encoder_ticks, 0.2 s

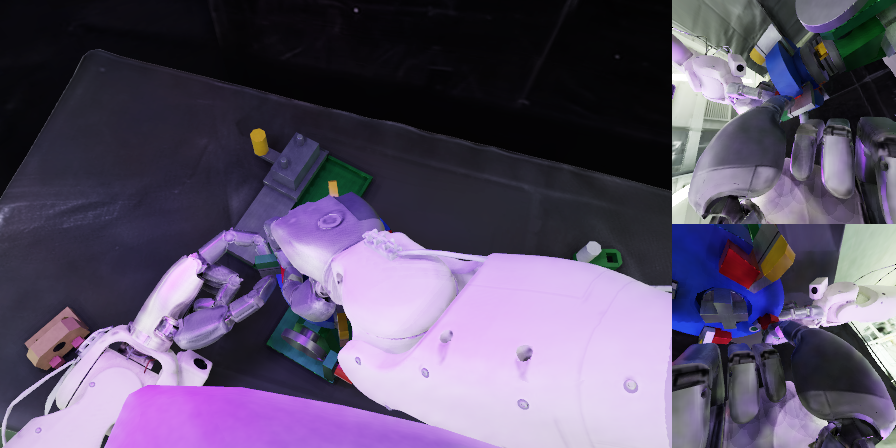R joints 139 -7 -48 116 -40 -21 -23, 361 102 224, -3 31 -95, -95 -30 -7, 0, tips -35 -93 188, -35 -95 192, -21 -75 99, -2 -79 92, 15 -87 82. L joints -16 -32 77 111 -85 -12 19, 369 126 192, 40 -92 4, 92 40 -4, 18, tips -44 83 195, -42 109 195, -20 75 102, 0 77 96, 19 83 84. Camera 187 3 796, 38 9 -92, 24 -97 0
3634,1974,1499,3364,1589,1807,1787,0,-35,-93,188,-35,-95,192,-21,-75,99,-2,-79,92,15,-87,82,1871,1682,2919,3316,1083,1907,2264,18,-44,83,195,-42,109,195,-20,75,102,0,77,96,19,83,84

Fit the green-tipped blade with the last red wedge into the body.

3636,1974,1500,3365,1594,1817,1787,0,-36,-93,188,-35,-95,192,-21,-75,99,-2,-79,93,15,-87,82,1867,1681,2923,3317,1086,1907,2265,21,-43,84,195,-42,108,195,-20,75,102,0,77,95,19,83,84
